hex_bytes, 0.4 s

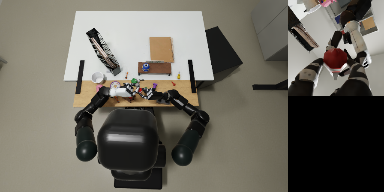R -15 890 338, -92 -9 37, -28 -50 -82, 42, tips 9 41 211, 15 96 203, -3 55 138, -25 64 135, -47 75 135. L -31 856 364, 87 10 48, 45 -54 -71, 25, tips 7 53 191, 17 131 185, 25 88 133, 47 96 126, 69 107 120. Camera 1120, 1 95 32, 100 -1 0

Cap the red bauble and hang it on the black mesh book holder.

6BA81F8B38058067FFFFF8008008008008008008008008008008008008008008006AE8077FE7F880F7F8FFF800800800800800800800800800800800800800800800
